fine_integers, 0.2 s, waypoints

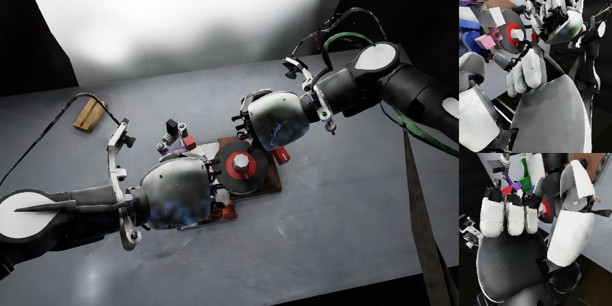R 531 -95 118, 14 5 -99, 30 -96 -1, 24, tips 43 99 69, 46 48 73, 27 74 4, 40 74 -9, 51 73 -27. L 404 76 156, 1 -1 -100, 1 -100 1, 14, tips 36 -93 67, 35 -52 68, 12 -75 5, 24 -77 -10, 38 -77 -26. Camera 224 18 640, 42 -7 -90, -16 -99 0
53095,-9522,11805,-30651,-4614,-2309,2441,4306,9887,6852,4558,4800,7309,2681,7430,450,4018,7426,-896,5138,7292,-2700,40415,7565,15564,31275,209,79,1361,3575,-9273,6749,3455,-5222,6818,1229,-7464,490,2424,-7652,-964,3807,-7749,-2583

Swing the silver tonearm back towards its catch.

53252,-9478,11801,-30948,-4662,-2143,0,4309,9876,6844,4557,4828,7300,2680,7431,449,4018,7425,-897,5136,7291,-2703,40610,7915,15591,31292,270,90,1908,3580,-9210,6728,3448,-5290,6789,1230,-7464,490,2423,-7652,-965,3802,-7747,-2588
